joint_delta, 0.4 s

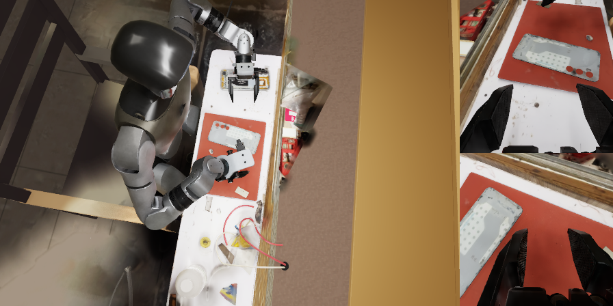R joints -26 -34 32 -33 79 62 -44, 233 -21 57, 50 44 -75, 58 -81 -8, 38. L joints 25 67 3 -9 -34 -13 -57, 164 172 74, 29 -79 -53, -94 -35 1, 62. Camera 268 -267 1024, -9 26 -96, 94 33 0

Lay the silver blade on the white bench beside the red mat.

R585555467471481468363499 L500500500500500500500501
